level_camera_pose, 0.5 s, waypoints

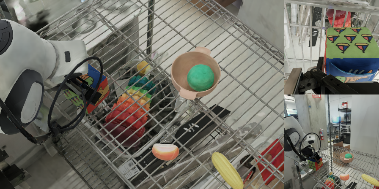R -140 787 483, 26 91 32, -78 0 63, 88. Camera 842, 0 86 50, 100 0 0
R465697371526591532422500563088

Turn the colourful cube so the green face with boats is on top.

R465696371525591532422500562044
